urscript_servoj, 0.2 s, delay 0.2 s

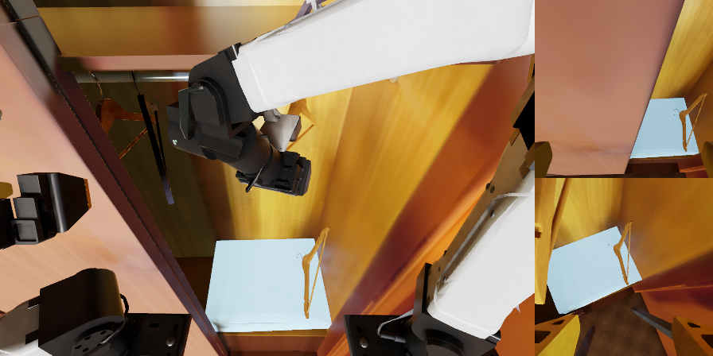R joints 60 98 74 -69 38 82, 233 -26 144, 51 -34 -79, -39 -91 14, 58. L joints -55 7 53 -92 -42 -37, 105 274 241, 85 -4 -53, -2 -100 3, 94. Camera -85 -2 437, 73 1 -68, 1 -100 0
servoj([1.0517, 1.7017, 1.2833, -1.2083, 0.6660, 1.4387]) # right
rq_move(97) # right
servoj([-0.9579, 0.1263, 0.9171, -1.5974, -0.7325, -0.6405]) # left
rq_move(0) # left

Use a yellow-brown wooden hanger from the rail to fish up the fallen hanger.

servoj([1.1086, 1.8979, 1.4156, -1.1773, 0.8648, 1.6360]) # right
rq_move(99) # right
